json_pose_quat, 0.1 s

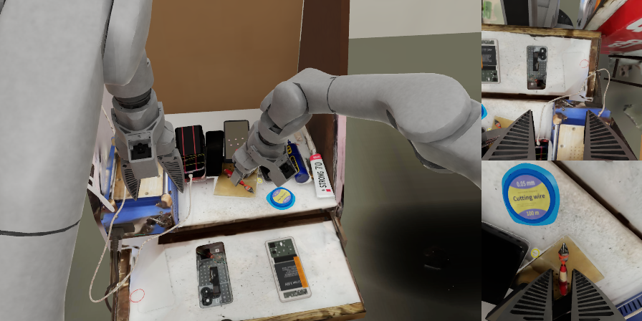R 662 31 74, 32 27 -91, -66 75 -1, 29. L 489 201 252, 5 1 -100, -14 99 0, 81. Camera -64 49 906, 69 -2 -73, -5 -100 -2
{"right": {"position": [0.662, 0.031, 0.074], "rotation": [0.202, -0.345, 0.914, 0.072], "gripper": 0.029}, "left": {"position": [0.489, 0.201, 0.252], "rotation": [0.024, -0.070, 0.997, 0.003], "gripper": 0.081}}

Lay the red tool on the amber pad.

{"right": {"position": [0.662, 0.032, 0.076], "rotation": [0.202, -0.344, 0.914, 0.073], "gripper": 0.030}}
